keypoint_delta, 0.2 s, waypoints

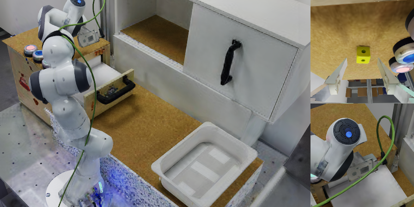R -419 976 1565, -36 86 37, -73 -1 -69, 64. Camera 1267, 4 66 75, 100 -6 0

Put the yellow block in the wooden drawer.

R481500505519502501503503506
